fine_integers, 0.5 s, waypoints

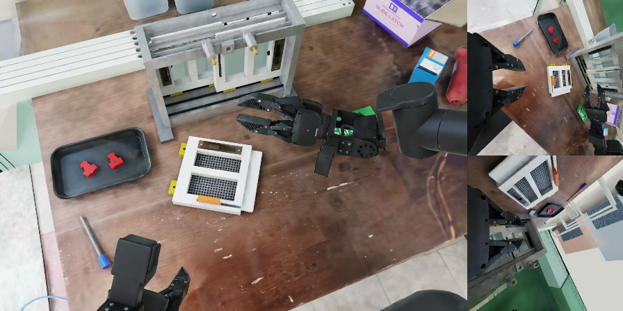R 550 -114 149, 60 80 -9, 39 -19 90, 32. L 293 120 134, 47 -33 -82, -57 -82 0, 43. Camera 155 50 783, 42 -15 -89, -34 -94 0
55038,-11414,14876,11527,19050,20233,3172,29317,11984,13350,27035,-8549,8504,4348

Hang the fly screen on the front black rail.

53806,-9008,14171,4635,24016,17045,3158,29329,11988,13339,27032,-8554,8498,4426
